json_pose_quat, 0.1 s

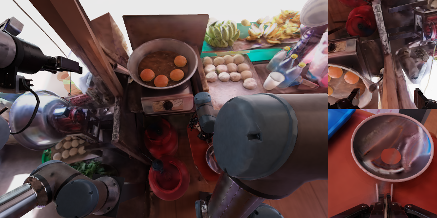R 330 -207 -70, -38 -28 -88, -60 80 0, 6. L 373 355 427, 50 -3 -87, 1 100 -3, 88. Camera 85 -12 759, 46 10 -88, 11 -99 -5
{"right": {"position": [0.330, -0.207, -0.070], "rotation": [0.230, 0.305, -0.921, 0.077], "gripper": 0.006}, "left": {"position": [0.373, 0.355, 0.427], "rotation": [0.257, 0.000, 0.966, -0.015], "gripper": 0.088}}

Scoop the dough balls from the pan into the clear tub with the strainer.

{"right": {"position": [0.324, -0.208, -0.060], "rotation": [0.231, 0.305, -0.921, 0.076], "gripper": 0.000}}
